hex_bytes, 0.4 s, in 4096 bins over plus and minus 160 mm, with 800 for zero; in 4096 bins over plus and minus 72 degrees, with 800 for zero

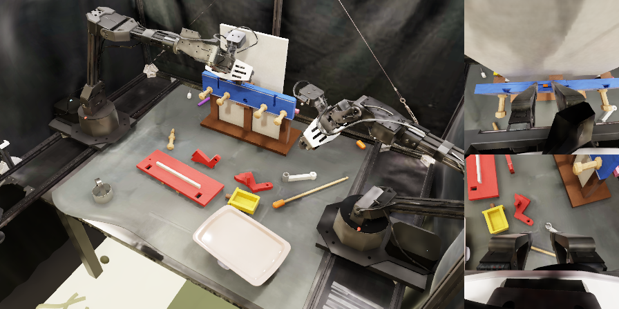R 197 641 745, -39 82 43, 72 -2 70, 24. L 25 628 1044, 37 69 62, 87 -3 -49, 25. Camera 855, 0 68 74, 100 0 0

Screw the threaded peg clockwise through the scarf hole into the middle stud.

80080080080080080096373576D6CA81B7BF79377E
